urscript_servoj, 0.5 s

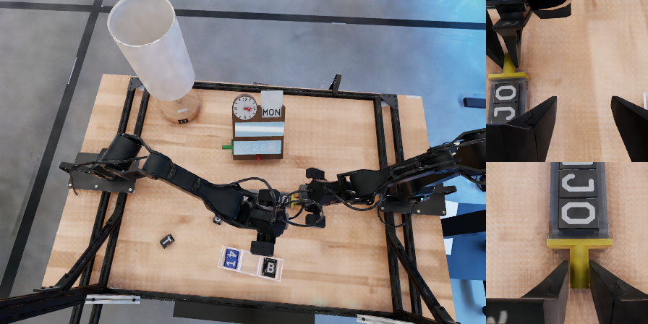R joints 11 91 30 1 6 10, -44 -146 17, 0 50 -86, 100 -1 0, 14. L joints -16 124 91 -22 -8 -11, -138 -67 82, -4 -58 -82, -100 7 0, 44. Camera -241 29 905, 34 2 -94, 7 -100 0
servoj([0.1947, 1.5917, 0.5317, 0.0164, 0.0990, 0.1759]) # right
rq_move(211) # right
servoj([-0.2833, 2.1688, 1.5956, -0.3815, -0.1335, -0.1839]) # left
rq_move(113) # left

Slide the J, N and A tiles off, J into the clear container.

rq_move(255) # right
servoj([-0.0850, 2.1441, 1.3864, -0.1833, -0.0616, -0.0711]) # left
rq_move(109) # left
